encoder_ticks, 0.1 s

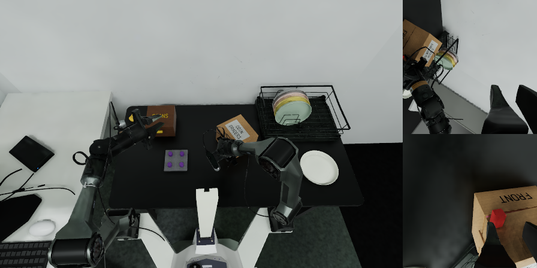R joints 45 108 -53 -39 37 -41, 300 -128 114, 34 -18 -92, 86 45 23, 33. L joints 0 58 -44 -77 44 -33, 284 146 424, 67 -69 -27, 50 15 85, 23. Camera -167 10 1078, 51 -2 -86, -5 -100 -1
2557,3278,1440,1601,2471,1581,33,2050,2707,1551,1175,2552,1671,23

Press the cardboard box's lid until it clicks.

2489,3216,1341,1845,2591,1276,28,2050,2707,1551,1175,2552,1671,24
